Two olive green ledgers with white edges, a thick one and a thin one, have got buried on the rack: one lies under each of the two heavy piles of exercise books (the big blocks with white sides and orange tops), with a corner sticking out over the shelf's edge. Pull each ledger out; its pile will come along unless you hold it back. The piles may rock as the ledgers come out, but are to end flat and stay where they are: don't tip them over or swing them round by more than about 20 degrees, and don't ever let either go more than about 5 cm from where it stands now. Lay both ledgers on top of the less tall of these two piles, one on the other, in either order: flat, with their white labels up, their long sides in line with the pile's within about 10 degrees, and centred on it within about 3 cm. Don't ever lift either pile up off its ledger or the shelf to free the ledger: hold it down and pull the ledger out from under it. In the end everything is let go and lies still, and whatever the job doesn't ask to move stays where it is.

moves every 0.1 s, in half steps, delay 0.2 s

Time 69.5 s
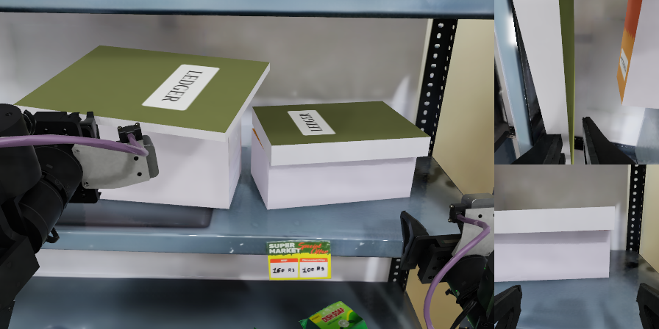C524 R568589404485475596599501516080 L454547387508482598505598518011

L493454483521498494490
L493454483521498494490
L487454485520494496490
L487454487520494496490
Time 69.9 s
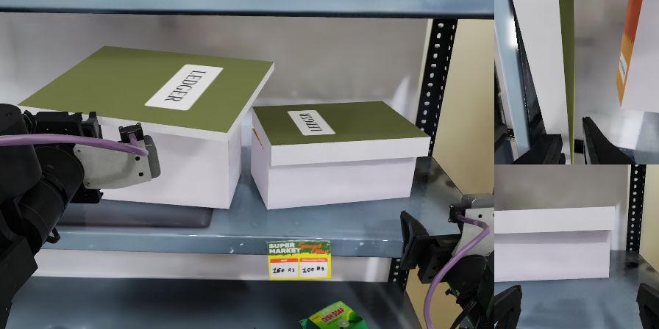C524 R568589404485475596599501516080 L455547387510482598506598518011

L491454487520496496490
L495454486520500496490
L499454486520502496490
L499454486521502494490
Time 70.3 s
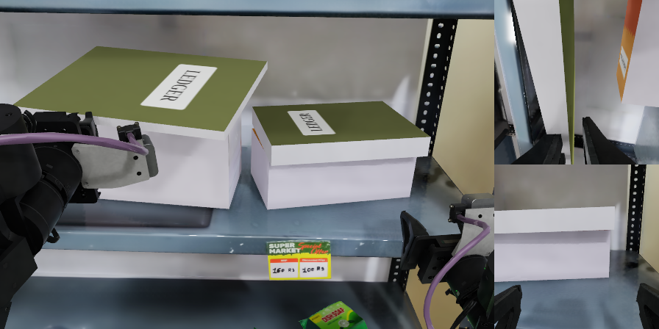C524 R568589404485475596599501516080 L453547387506482598504598518011

L499454486521502494490
L501462514514498499490
L504472543506494502490
L519480558502492502490
L534492569498492502490
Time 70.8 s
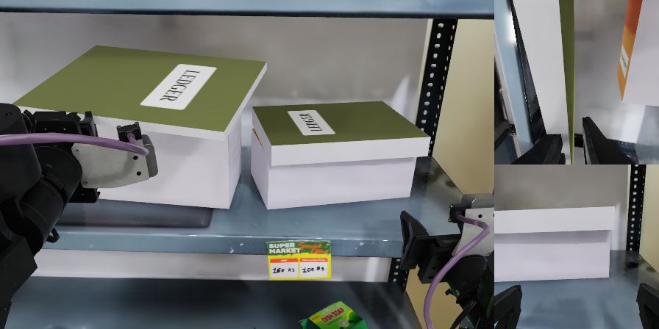C524 R568589404485475596599501516080 L453546388506482598503598518011

L549500562498488500490
L550498550500484496490
L558494545505476490490
L563490543507472487490
